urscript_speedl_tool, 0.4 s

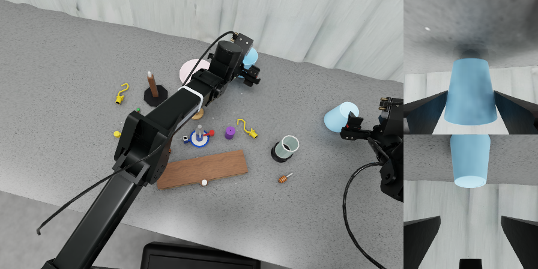R 430 593 279, 11 51 85, -99 0 13, 75. L 140 676 505, 50 54 68, -82 2 58, 69. Camera 743, 2 93 36, 100 -2 0

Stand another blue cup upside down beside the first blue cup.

speedl(in_tool([0.000, 0.000, 0.000, 0.00, 0.00, 0.00]), a=5) # right
rq_move(24) # right
speedl(in_tool([-0.003, -0.082, -0.196, -0.36, 0.64, -1.53]), a=5) # left
rq_move(98) # left
